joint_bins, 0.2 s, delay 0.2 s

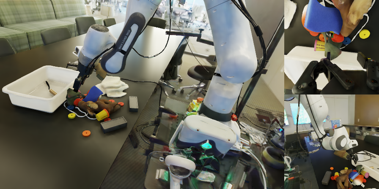R joints -11 32 6 -121 -32 175 13, 656 -9 136, 37 -2 -93, -19 98 -10, 64. Camera 182 641 604, 17 -83 -52, -95 -28 14

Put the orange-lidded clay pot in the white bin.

137 122 117 115 120 137 127 195
